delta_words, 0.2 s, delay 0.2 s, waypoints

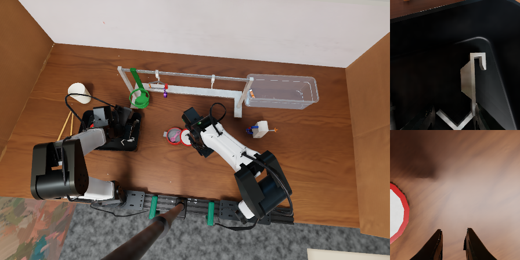R 38 801 209, 0 100 -1, 66 -1 -75, 17. L -293 853 323, 19 87 46, 95 -4 -31, 29. Camera 871, 1 94 34, 100 -1 0

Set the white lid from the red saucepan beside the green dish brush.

R left 10 up 40 away 50 tipaway 9 ccw 8 tipleft 24 open 29 L right 1 tipaway 0 close 29
